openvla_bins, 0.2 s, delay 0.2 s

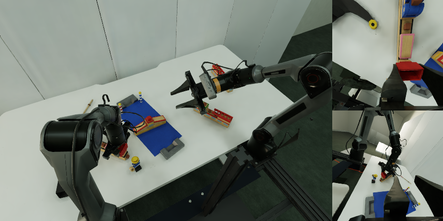R 37 -39 697, -94 34 -5, -34 -92 21, 45. L -187 153 811, -2 63 78, 39 -71 59, 51. Camera 804, 0 -63 -78

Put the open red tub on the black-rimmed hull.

128 128 128 128 128 128 117 126 131 129 126 128 128 26
